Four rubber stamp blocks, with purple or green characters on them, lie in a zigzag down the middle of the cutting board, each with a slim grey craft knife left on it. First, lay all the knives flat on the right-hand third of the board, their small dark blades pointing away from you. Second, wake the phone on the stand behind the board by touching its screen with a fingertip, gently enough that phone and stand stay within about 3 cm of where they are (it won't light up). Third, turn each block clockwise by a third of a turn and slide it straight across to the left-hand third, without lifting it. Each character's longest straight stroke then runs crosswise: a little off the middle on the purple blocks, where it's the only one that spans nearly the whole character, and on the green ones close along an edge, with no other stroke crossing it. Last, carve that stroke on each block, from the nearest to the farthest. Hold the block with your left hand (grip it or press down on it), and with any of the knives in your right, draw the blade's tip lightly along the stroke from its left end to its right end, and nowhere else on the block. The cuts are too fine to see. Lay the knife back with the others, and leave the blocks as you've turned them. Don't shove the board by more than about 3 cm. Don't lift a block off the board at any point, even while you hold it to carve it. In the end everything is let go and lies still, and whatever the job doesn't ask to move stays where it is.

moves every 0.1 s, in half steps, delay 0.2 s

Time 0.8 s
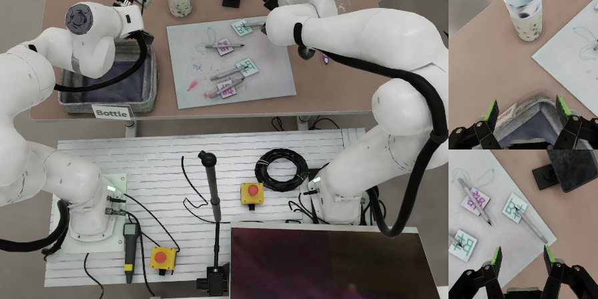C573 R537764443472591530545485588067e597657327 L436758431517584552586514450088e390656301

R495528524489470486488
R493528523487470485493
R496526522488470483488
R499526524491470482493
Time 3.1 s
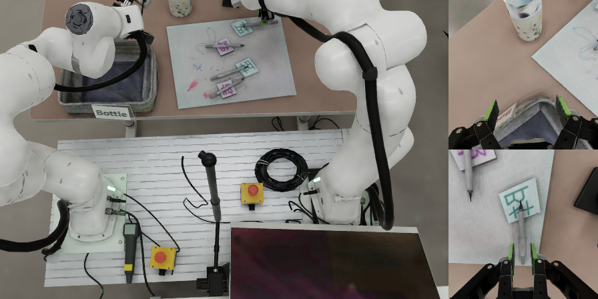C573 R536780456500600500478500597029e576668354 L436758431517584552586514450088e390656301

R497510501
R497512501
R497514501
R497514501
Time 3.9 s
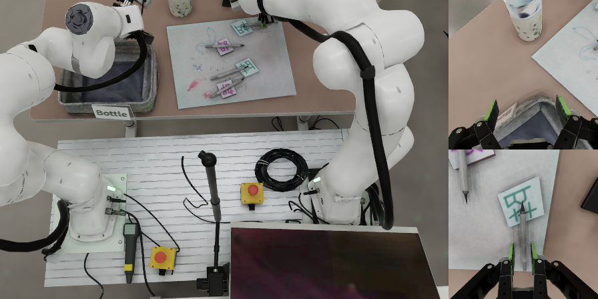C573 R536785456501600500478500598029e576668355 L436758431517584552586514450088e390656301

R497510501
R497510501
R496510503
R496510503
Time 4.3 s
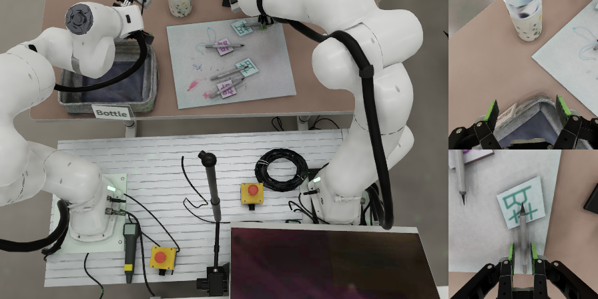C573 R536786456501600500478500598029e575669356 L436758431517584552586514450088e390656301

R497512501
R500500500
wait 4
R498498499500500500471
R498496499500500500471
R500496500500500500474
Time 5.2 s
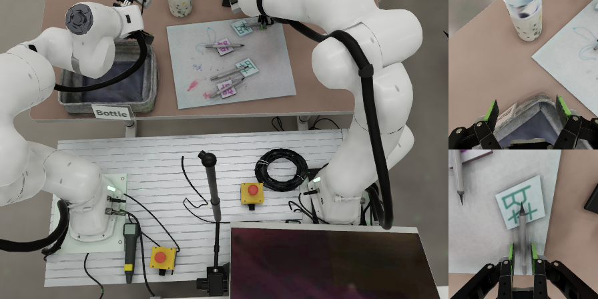C573 R536787456500600500478500598026e575669356 L436758431517584552586514450088e390656301

R500498500500500500483
R500500500500500500492
R500500500500500500492
R500500500500500500492
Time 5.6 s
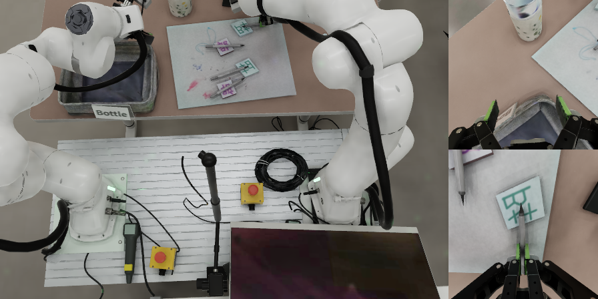C573 R536786456500600500478500598008e576668355 L436758431517584552586514450088e390656301

hold
R500490500
R500482500
R504472497499512497492
R507470495499522497492
R508476493501528498492
R507482490501534498492
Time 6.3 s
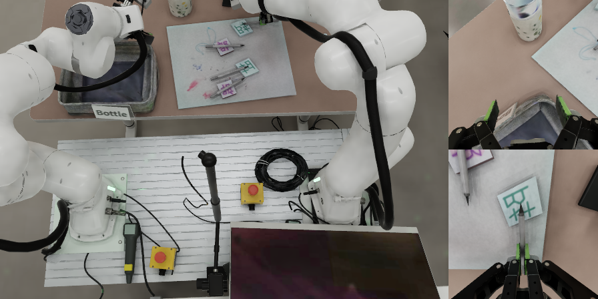C573 R536781455501600500487500599008e577667354 L436758431517584552586514450088e390656301

R508490488500536496492
R507490490500536496492
R507494490499536497492
R510498489499536497492
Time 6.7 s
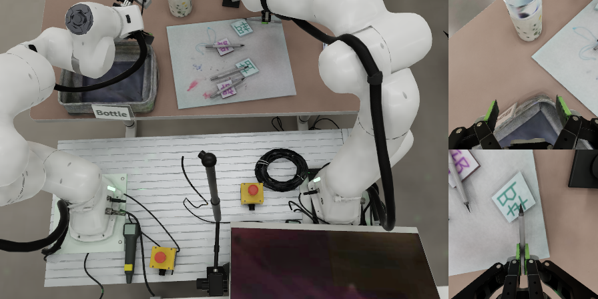C573 R537779453501600500510500599008e578666352 L436758431517584552586514450088e390656301

R510500489499536497492
R505500489501536498492
R508498488501536498492
R508498488499534497492
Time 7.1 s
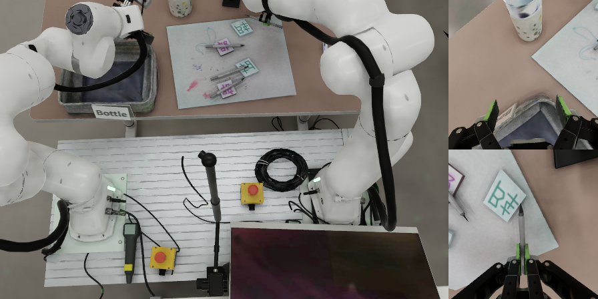C573 R539778451502600498540501591008e579665350 L436758431517584552586514450088e390656301

R507500490499534497492
R507500490499536497492
R507500490499536497492
R508498488499536497492
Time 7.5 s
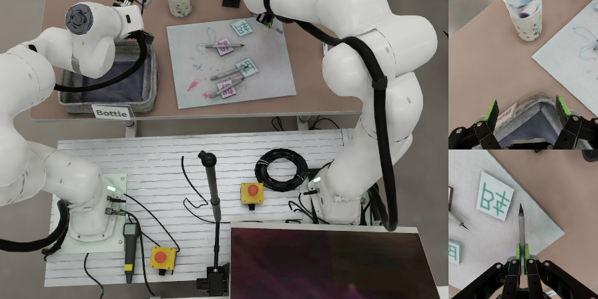C573 R540778449503600497561501579008e579664349 L436758431517584552586514450088e390656301

R505498489499536497492
R506500487499536497492
R508500488498536499492
R507500490500536500492
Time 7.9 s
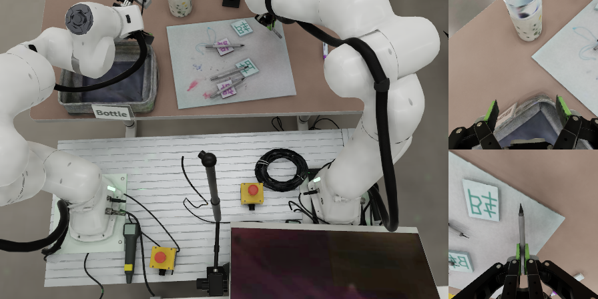C573 R542778447503600495580500560008e580664348 L436758431517584552586514450088e390656301

R507500490500536500492
R505504489498536499492
R505514489498534499492
R504520491498532499492
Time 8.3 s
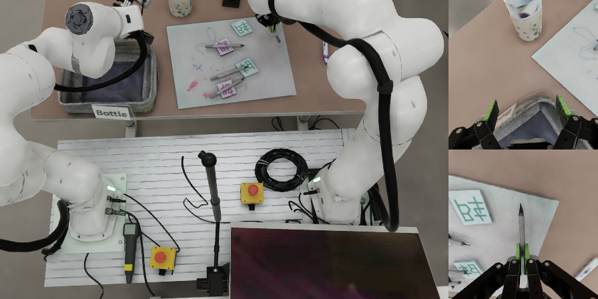C573 R544778445502600494594500535008e581663347 L436758431517584552586514450088e390656301

R502514496500520500492
R500512500500510500492
R500512500500508500492
R501518498501508498492
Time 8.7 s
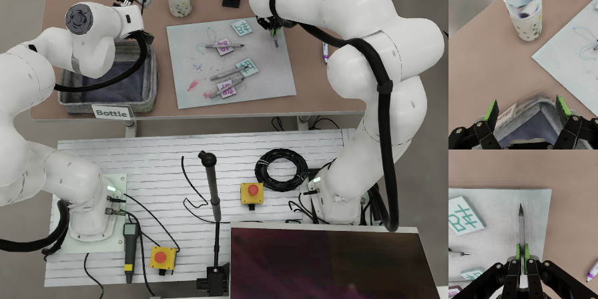C573 R545781443501600492598500517008e581663347 L436758431517584552586514450088e390656301

R499512502
R499510502
R501512503
R501512503
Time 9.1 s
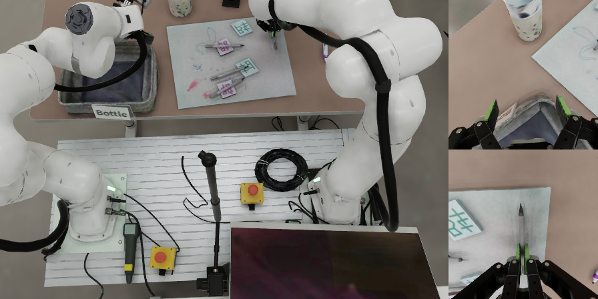C573 R545784442501600492599500513008e581664348 L436758431517584552586514450088e390656301

R499508502
R499504502
R499502502500500500514
R499502502500500500514
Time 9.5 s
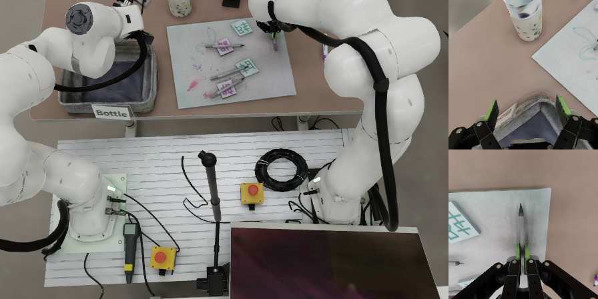C573 R545785443502600492599499513008e580664348 L436758431517584552586514450088e390656301

R499502502500500500513
R499502502500500500505
hold
hold
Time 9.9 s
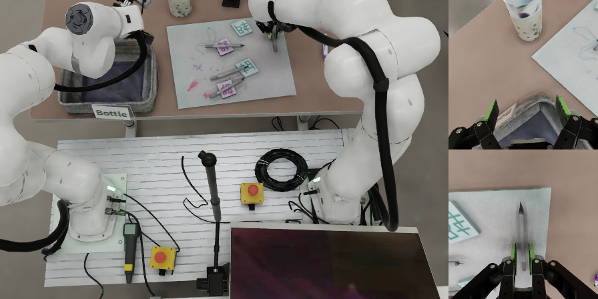C573 R545786442502600492599499513022e580664348 L436758431517584552586514450088e390656301

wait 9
R498490499
R497478501
R477466493504512502500
R457460488508524502500
R439474479509524500505
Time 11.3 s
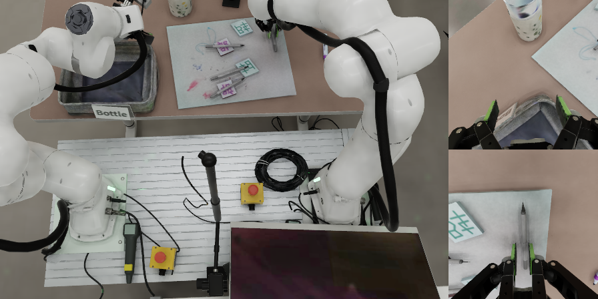C573 R543783443501600493599500511022e580664348 L436758431517584552586514450088e390656301

R436492480508522497505
R436500484508522497500
R461498492505514498500
R460498491503516499500
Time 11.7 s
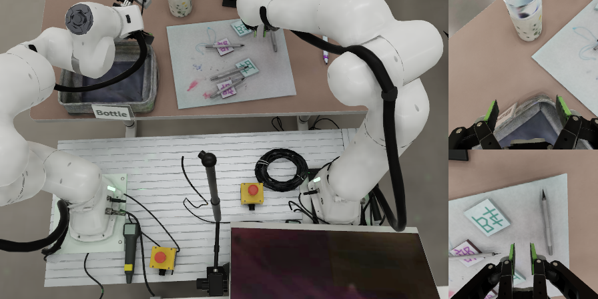C573 R531778439500600498600500494027e580662344 L436758431517584552586514450088e390656301

R450500489500522500500
R427502482500522500500
R451502487501516498500
R465498494501516498500
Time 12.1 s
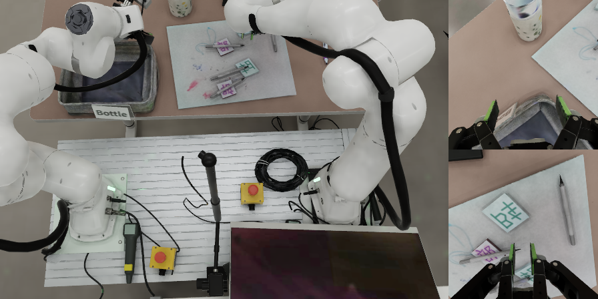C573 R520778437500600500598500480027e577663344 L436758431517584552586514450088e390656301

R464498491500518500500
R454500489500514500500
R464502491498512499500
R478500496500510500500
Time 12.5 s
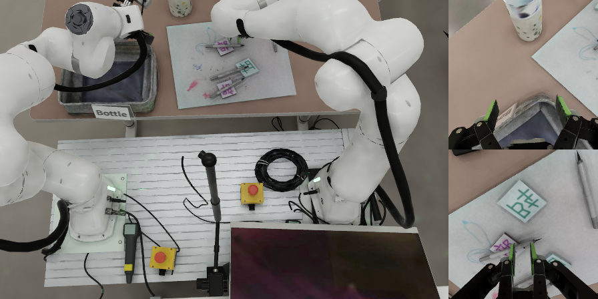C573 R510778434500600500595500468027e573664345 L436758431517584552586514450088e390656301

R482498496500508500500
R483500494500510500500
R486500497500514500500
R486500497500514500500
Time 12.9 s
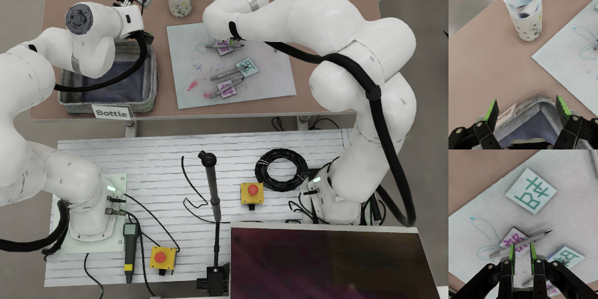C573 R505779433500600500592500461027e571666345 L436758431517584552586514450088e390656301

R485500495501514498500
R485500495501514498500
R490498497500510500500
R497498501500530500500
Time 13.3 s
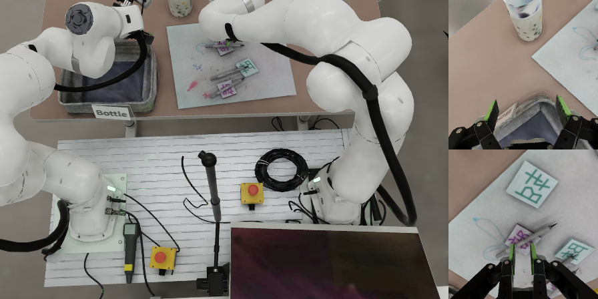C573 R502779432500600500588500452027e569666345 L436758431517584552586514450088e390656301

R502498501500550500500
R501500498501570498500
R499500497501588498500
R501500498500584500500
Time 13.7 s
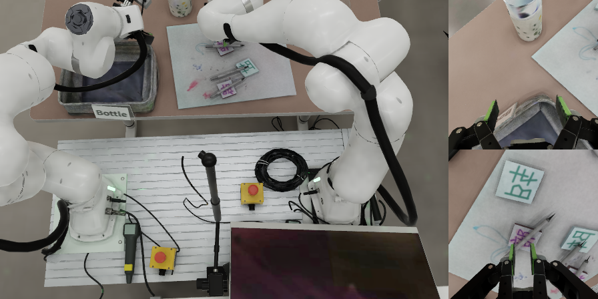C573 R501778433500600500570500428027e569666345 L436758431517584552586514450088e390656301

R501500498500576500500
R503500499500558500500
R501500498501540498500
R500500500500520500500
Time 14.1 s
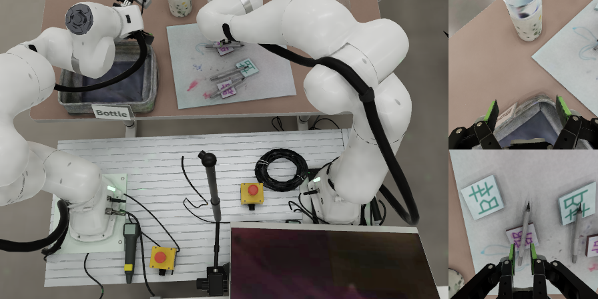C573 R501778432500600500512500401027e568666344 L436758431517584552586514450088e390656301

hold
hold
hold
hold
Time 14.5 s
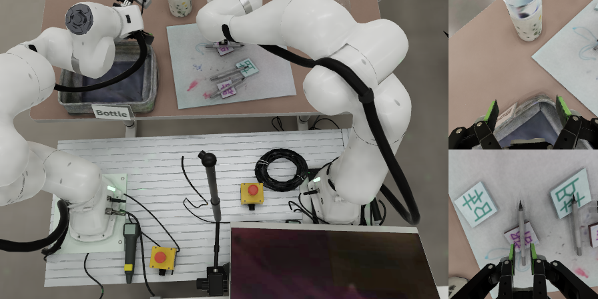C573 R501778432500600500504500400027e568666344 L436758431517584552586514450088e390656301

R500508500
R500516500
R499514502
R499512502
R500510500
R500516500
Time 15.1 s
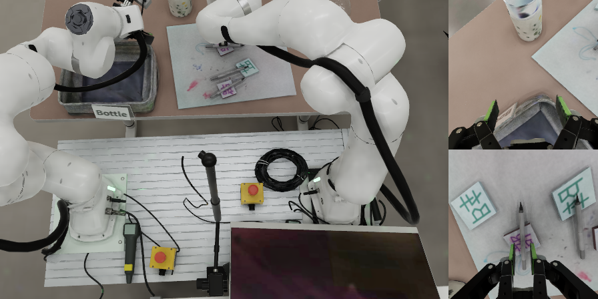C573 R501781433500600500504500400027e567667345 L436758431517584552586514450088e390656301

R498516499
R498512499
R498508499
R500504500500498500473
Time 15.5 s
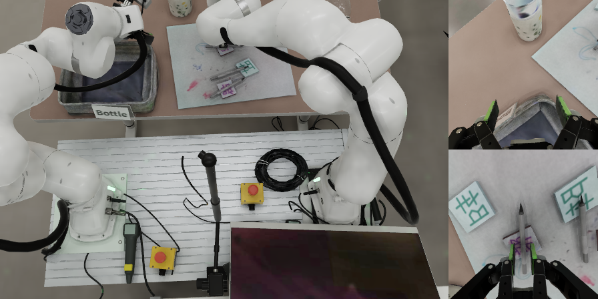C573 R501784433500600500504500400027e566668345 L436758431517584552586514450088e390656301

R500502500500498500473
R500500500500500500476
R500500500500500500486
R500500500500500500492
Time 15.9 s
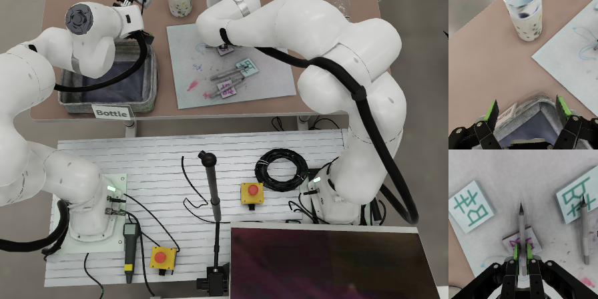C573 R501784433500600500504500400008e565668346 L436758431517584552586514450088e390656301

R500500500500500500492
R500500500500500500492
hold
hold
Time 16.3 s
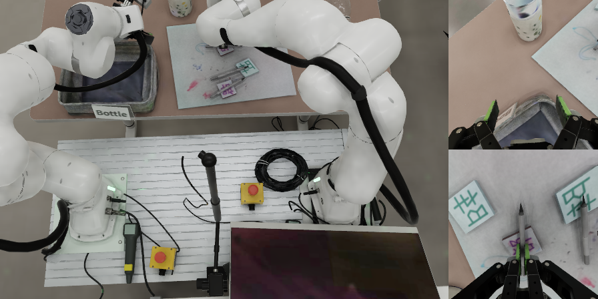C573 R501784433500600500504500400008e566668345 L436758431517584552586514450088e390656301

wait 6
R500490500
R503482499
R509474500500488500492
R517474502500480500492
R524482505500472500492
R529490505498466499492
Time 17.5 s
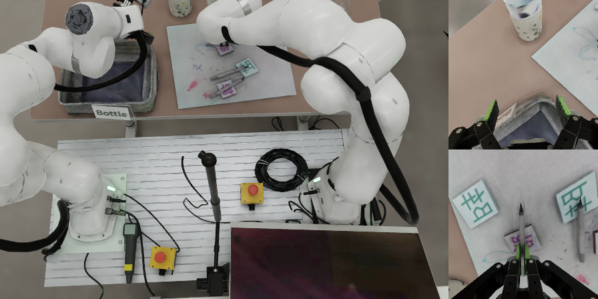C573 R502781433500600500510500401008e567667345 L436758431517584552586514450088e390656301

R529496505498464499492
R529496505500464500492
R529496505500464500492
R529498505499464502492
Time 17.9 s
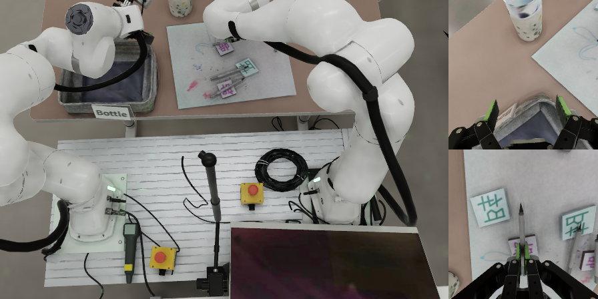C573 R508778435501600500538500408008e571665345 L436758431517584552586514450088e390656301

R530500508499464502492
R529500505499464502492
R527500504500464500492
R527500504500464500492
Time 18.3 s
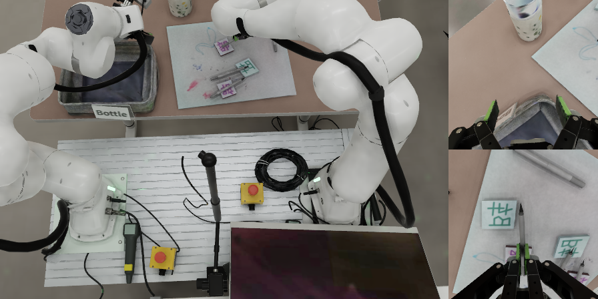C573 R513778436501600500559500419008e573665345 L436758431517584552586514450088e390656301

R529500505500464500492
R529500505499464502492
R528500507499464502492
R526500506499464502492
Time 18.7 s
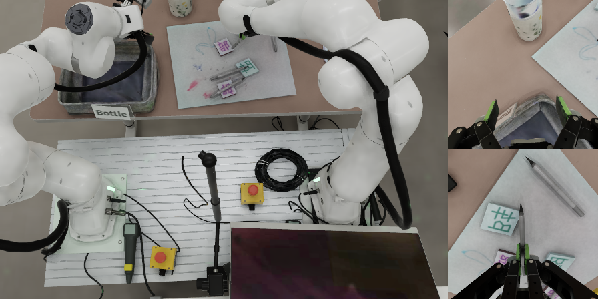C573 R520778438501600500581499442008e576664344 L436758431517584552586514450088e390656301

R526500506500464500492
R527500504500464500492
R529500505500464500492
R529500505499464502492
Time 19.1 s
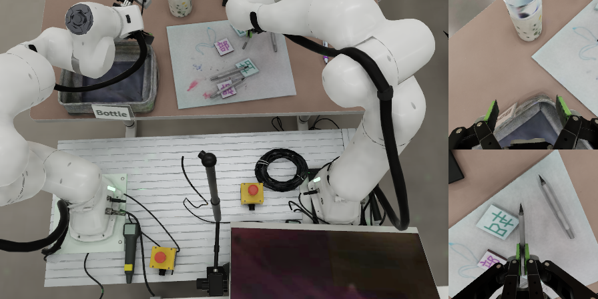C573 R525778439501600500594499466008e578663344 L436758431517584552586514450088e390656301

R529502505499464502492
R529506505499464502492
R526514506499466502492
R522516504502470501492
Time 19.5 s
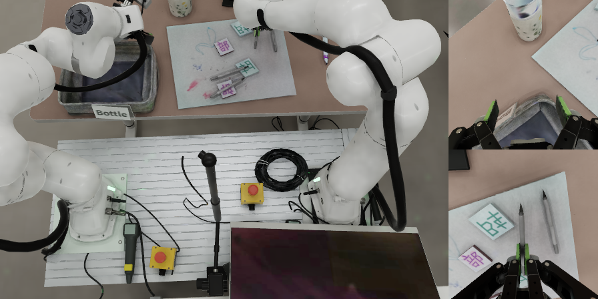C573 R531778441501600500599499490008e580663344 L436758431517584552586514450088e390656301

R513514502502480501492
R506514501500490500492
R506514501499492502492
R505516503499492502492
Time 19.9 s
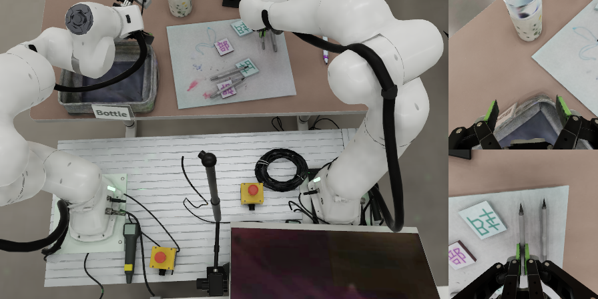C573 R535781442501600500600499509008e581663345 L436758431517584552586514450088e390656301

R504512502
R500512500
R498514499
R500512500
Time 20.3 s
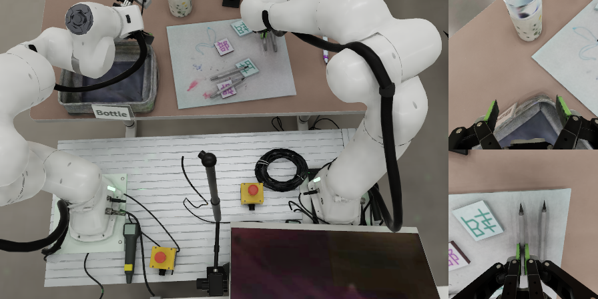C573 R536783442500600500599500512008e580663346 L436758431517584552586514450088e390656301

R499508502
R500504500
R498504499500498500514
R498502499500498500514
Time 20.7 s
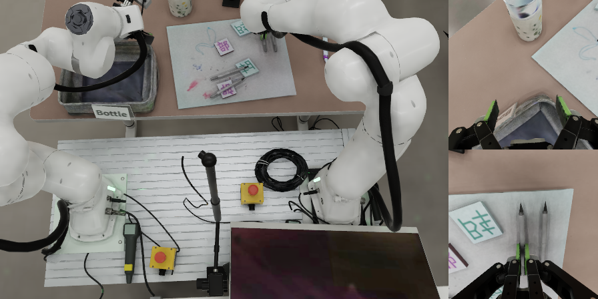C573 R536785442500600500599500512008e580663347 L436758431517584552586514450088e390656301

R500502500500500500513
R502500501500500500505
hold
hold
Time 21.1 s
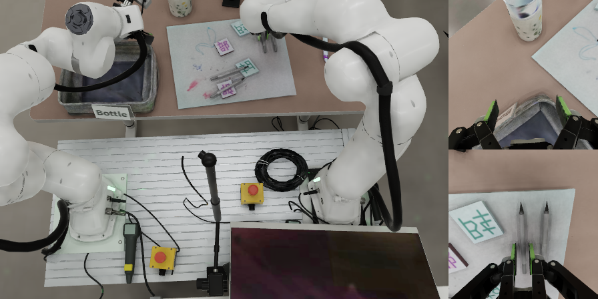C573 R536786442500600500599500513022e580663346 L436758431517584552586514450088e390656301

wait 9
R498490499
R498480499
R491468487500508500500
R486464473498518499500
R474474454498528499500
R468486444500534500500
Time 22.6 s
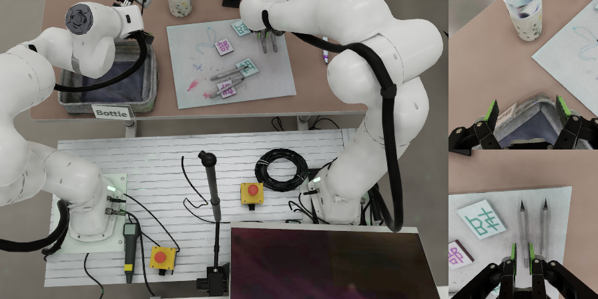C573 R534781441500600500600500509022e581662344 L436758431517584552586514450088e390656301

R466496438501536498505
R466496438503538499505
R481496466501522498500
R480498463501522498500
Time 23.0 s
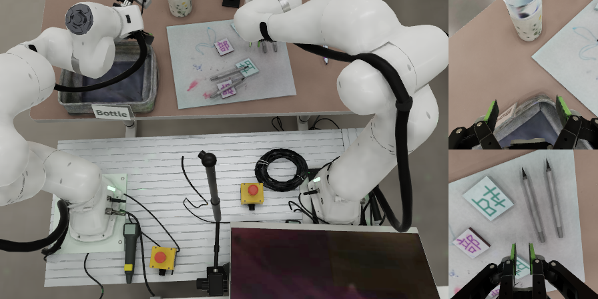C573 R527778429500600499598500483025e584660339 L436758431517584552586514450088e390656301

R473500455500534500500
R476498459500520500500
R479496461503522499500
R478498458501534498500
